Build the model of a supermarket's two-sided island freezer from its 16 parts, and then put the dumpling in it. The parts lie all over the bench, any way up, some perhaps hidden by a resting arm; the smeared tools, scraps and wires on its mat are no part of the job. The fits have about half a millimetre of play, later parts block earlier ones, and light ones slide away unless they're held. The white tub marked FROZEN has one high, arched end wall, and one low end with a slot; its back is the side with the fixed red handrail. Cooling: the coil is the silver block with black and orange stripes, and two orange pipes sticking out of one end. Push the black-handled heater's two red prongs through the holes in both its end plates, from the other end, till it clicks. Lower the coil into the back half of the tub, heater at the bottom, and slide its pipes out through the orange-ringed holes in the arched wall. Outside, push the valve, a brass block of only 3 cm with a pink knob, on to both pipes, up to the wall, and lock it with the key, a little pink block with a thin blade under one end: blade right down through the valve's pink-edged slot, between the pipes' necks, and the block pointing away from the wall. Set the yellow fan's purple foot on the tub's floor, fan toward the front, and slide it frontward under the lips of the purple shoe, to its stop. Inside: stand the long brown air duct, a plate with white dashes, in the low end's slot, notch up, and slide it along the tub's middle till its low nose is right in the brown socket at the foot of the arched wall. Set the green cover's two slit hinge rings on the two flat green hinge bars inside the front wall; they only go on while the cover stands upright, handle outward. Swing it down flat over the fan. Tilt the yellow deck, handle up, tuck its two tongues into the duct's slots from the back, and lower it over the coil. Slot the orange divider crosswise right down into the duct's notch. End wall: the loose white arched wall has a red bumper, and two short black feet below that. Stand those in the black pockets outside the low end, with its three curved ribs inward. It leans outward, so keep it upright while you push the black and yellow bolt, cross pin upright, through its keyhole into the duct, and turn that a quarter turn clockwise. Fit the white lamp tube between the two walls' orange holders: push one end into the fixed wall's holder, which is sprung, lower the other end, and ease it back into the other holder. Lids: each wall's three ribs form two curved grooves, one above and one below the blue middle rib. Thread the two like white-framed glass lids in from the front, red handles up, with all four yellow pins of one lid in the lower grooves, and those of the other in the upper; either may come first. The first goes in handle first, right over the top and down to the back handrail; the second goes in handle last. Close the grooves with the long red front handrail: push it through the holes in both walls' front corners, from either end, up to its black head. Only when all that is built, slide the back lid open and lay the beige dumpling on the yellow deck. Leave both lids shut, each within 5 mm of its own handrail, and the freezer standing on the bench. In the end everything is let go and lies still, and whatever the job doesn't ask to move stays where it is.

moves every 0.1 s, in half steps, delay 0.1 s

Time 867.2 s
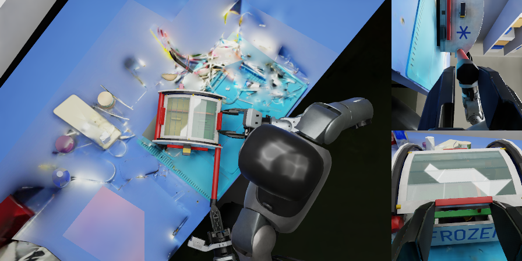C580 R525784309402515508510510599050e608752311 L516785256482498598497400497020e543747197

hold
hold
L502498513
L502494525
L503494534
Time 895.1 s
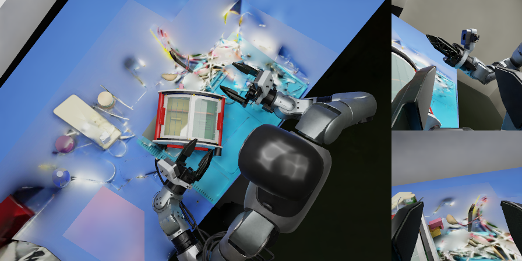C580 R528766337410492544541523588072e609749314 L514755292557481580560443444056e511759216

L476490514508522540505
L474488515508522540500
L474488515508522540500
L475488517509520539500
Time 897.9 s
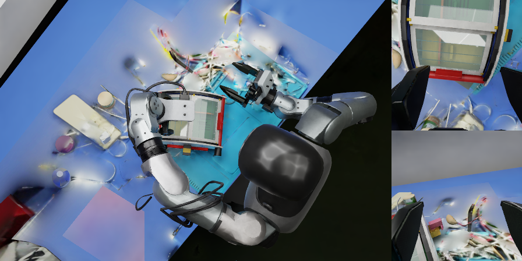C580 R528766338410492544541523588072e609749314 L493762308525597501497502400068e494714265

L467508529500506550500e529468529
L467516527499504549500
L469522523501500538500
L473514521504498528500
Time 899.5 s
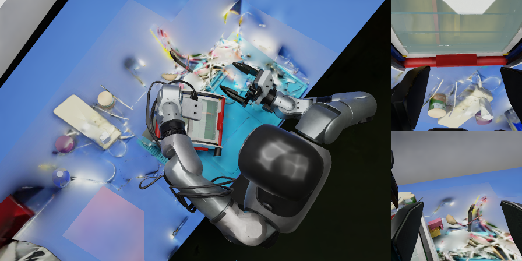C580 R528766338410492544541523588072e609749314 L487778312485599494491492401068e501715273

L487476516508498504500
L489476517508498504500
L491478516508498504500
L493478514508500504500
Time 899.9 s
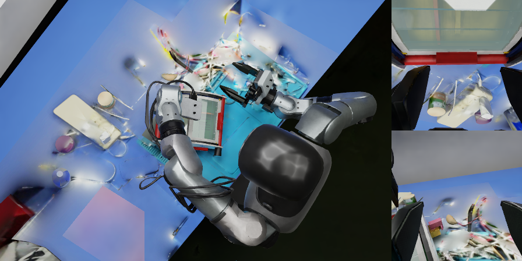C580 R528766338410492544541523588072e609749314 L486778312485599494492493401068e501715273

L493478514508500504500
L491478516508498504500
L488476518511498505500
L488476518511498505500
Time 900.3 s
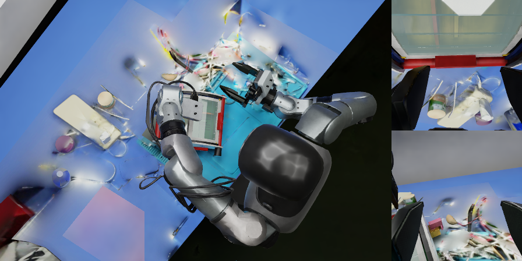C580 R528766338410492544541523588072e609749314 L487778312485599493491492401068e501715274

L488476518508498504500
L487474516508498504500
L489480512508498504500
L496486508506500501500
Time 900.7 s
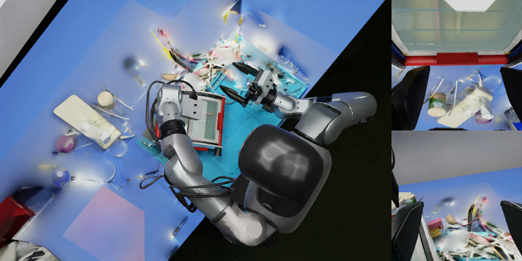C580 R528766338410492544541523588072e609749314 L486778312484599494492493401068e501715274

L494486509
L492482513507498503500
L490480514508498504500
L490478514508498504500
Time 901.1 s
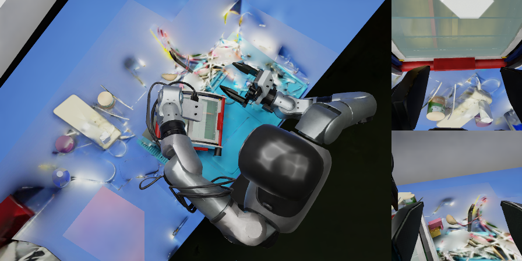C580 R528766338410492544541523588072e609749314 L487779311485599493491491401068e500715273

L490478514508498504500
L488478515508498504500
L487476516508498504500
L488476518508498504500
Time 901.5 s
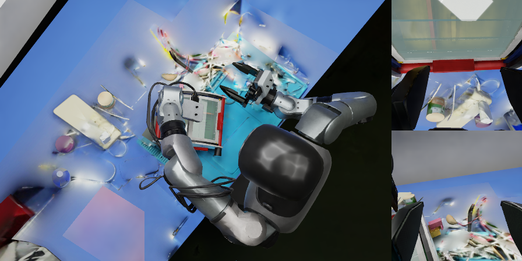C580 R528766338410492544541523588072e609749314 L487779311486599492491491401068e500715273

L489478517509498503500
L493480514508500504500
L493480514508500504500
L489478517508498504500
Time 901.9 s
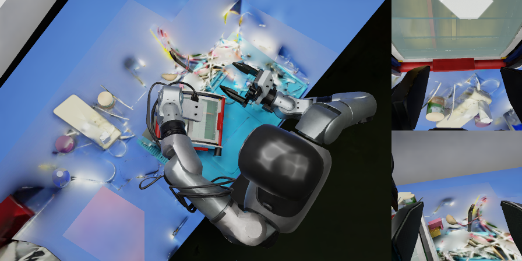C580 R528766338410492544541523588072e609749314 L487779311486599492491491401068e500716274

L488476518509498503500
L488476518509498503500
L491478516509498503500
L491478516508498504500
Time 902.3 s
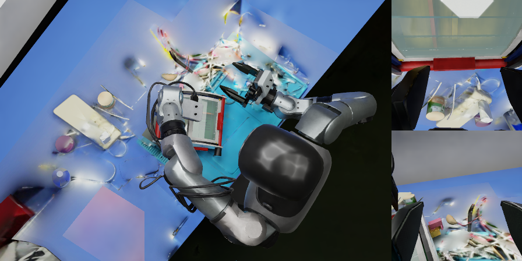C580 R528766338410492544541523588072e609749314 L487779311485599493492491401068e501716274

L491478516508498504500
L489476517508498504500
L489476517509498503500
L489476517509498503500
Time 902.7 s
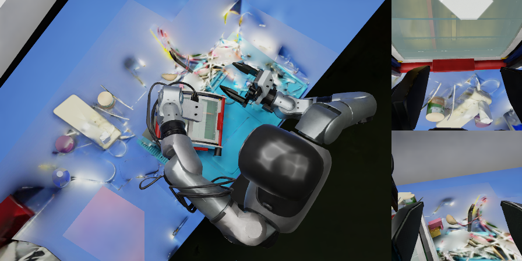C580 R528766338410492544541523588072e609749314 L487779311485599492491491401068e500716274

L489476517508500504500
L489476517508500504500
L480472528517498508500
L474470537523496509500
L476470533521496510500
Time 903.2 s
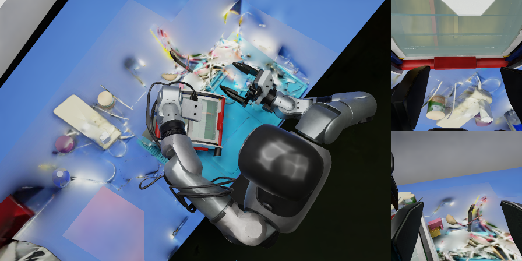C580 R528766338410492544541523588072e609749314 L486779312485599494492493401068e500716273

L476480526516496509500
L482490519512498507500
L481496518509498506500
L483494518509498506500
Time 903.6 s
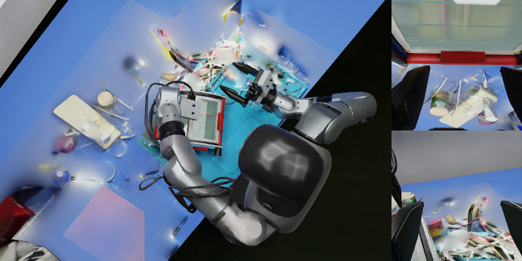C580 R528766338410492544541523588072e609749314 L485780314483599499493497400068e500716273

L483492518509498506500
L485492517508498504500
L485494517508500504500
L485490517508500504500
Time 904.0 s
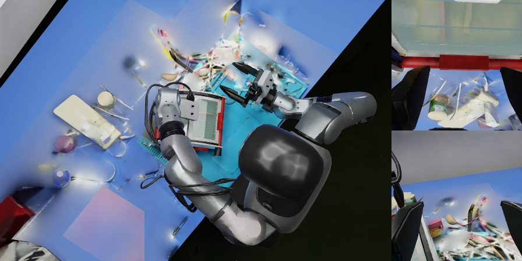C580 R528766338410492544541523588072e609749314 L484784314483598498494497400068e500719274

L488484518508500504500
L488478518509500503500
L489476517509500503500
L489478517508500504500
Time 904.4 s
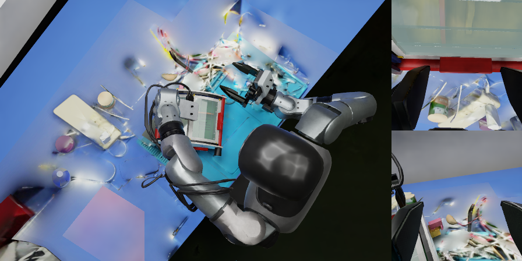C580 R528766338410492544541523588072e609749314 L484785314483598498494497400068e501720274

L488478515508500504500
L487476516508498504500
L488476515508500504500
L488476515508500504500
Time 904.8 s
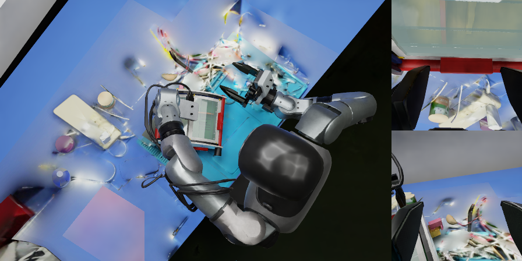C580 R528766338410492544541523588072e609749314 L484785314483598499493498400068e501720274

L490478514508500504500
L488476515508498504500
L487476516508498504500
L485474517508498504500
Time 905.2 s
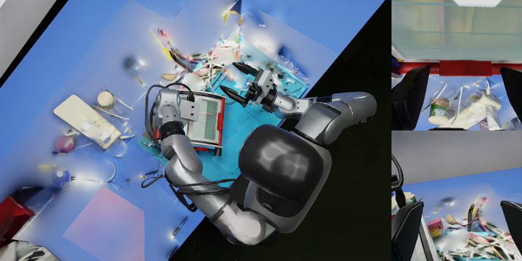C580 R528766338410492544541523588072e609749314 L484785314483599499493497400068e501720274

L487476516508498504500
L491478516508500504500
L493478514508500504500
L490478514508500504495
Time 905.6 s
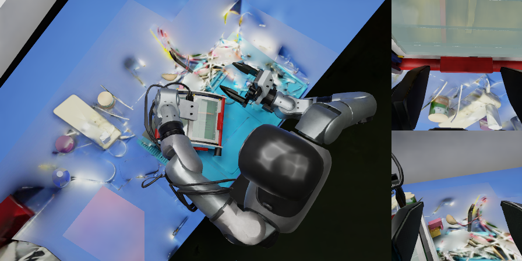C580 R528766338410492544541523588072e609749314 L484785314483598499493497400068e501720274

L487474516508498504495
L482472517509498506495
L485472517509498506495
L488474515508498504495
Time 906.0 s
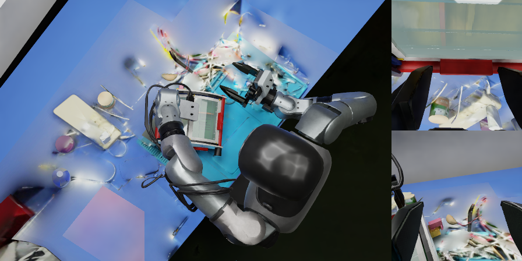C580 R528766338410492544541523588072e609749314 L484785314483599499493498400061e501720274

L487474516508498504495
L485474517509498506495
L485474517509498506495
L487474516508498504495
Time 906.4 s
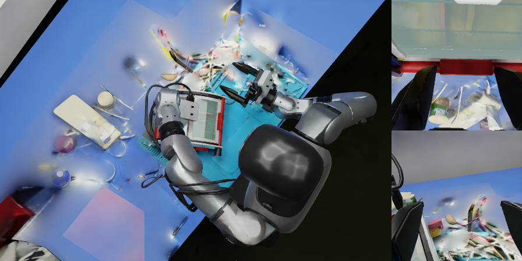C580 R528766338410492544541523588072e609749314 L484785314483599499493498400055e501720274

L487474516508498504495
L487474516508498504495
L488476515508500504495
L488476515508498504495
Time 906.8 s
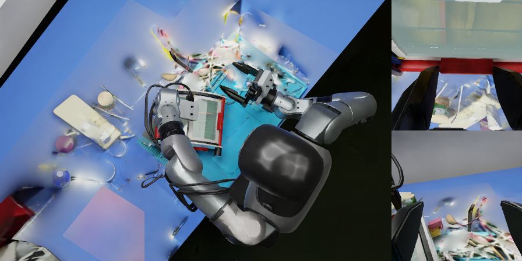C580 R528766338410492544541523588072e609749314 L484785314483598499493498400050e501720274

L488476515508498504495
L489480512507498503508
L492486510504498502500
L493488507
